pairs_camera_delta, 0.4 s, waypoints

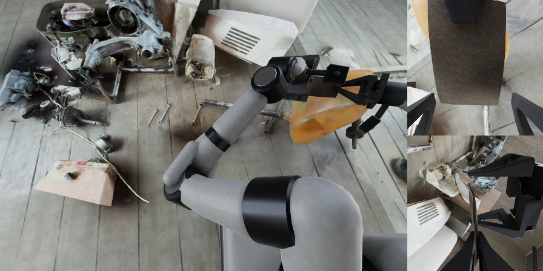R 374 -134 526, -79 -28 54, -53 -12 -84, 4. L 306 -149 571, 64 15 75, -27 96 4, 77. Camera 909, -2 -41 -91

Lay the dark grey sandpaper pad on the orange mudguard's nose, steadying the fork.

R: position x=+52 y=+2 z=-16 rotation rx=-1.1 ry=-0.9 rz=+3.4 grip=-4 | L: position x=-39 y=-18 z=+47 rotation rx=-1.1 ry=-2.0 rz=-11.0 grip=+1
